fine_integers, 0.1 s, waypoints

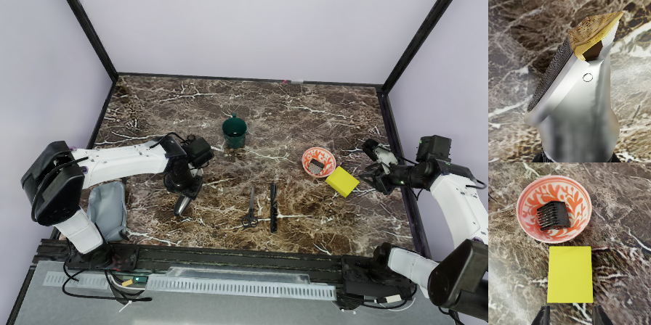R 260 -366 134, 42 48 -77, 73 -68 -2, 32. L 200 173 53, 0 0 -100, -29 -96 0, 42. Camera -121 -11 866, 48 1 -88, 5 -100 1
25952,-36635,13359,-24880,-10781,-8878,3162,19961,17296,5304,-31035,4668,72,4204

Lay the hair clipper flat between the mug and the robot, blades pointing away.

25918,-36637,13400,-24854,-10957,-8915,3162,18199,14211,4281,-31385,110,147,0
